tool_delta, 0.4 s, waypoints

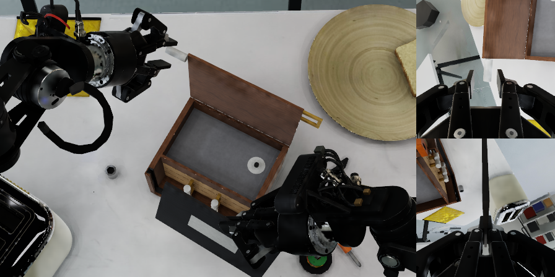R 31 887 181, -71 69 15, -48 -31 -82, 6. L -65 863 442, 53 73 44, -31 64 -70, 34. Camera 1175, 0 94 33, 100 0 0

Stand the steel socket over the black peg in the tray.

R500500500500500500494 L479524489503504466506
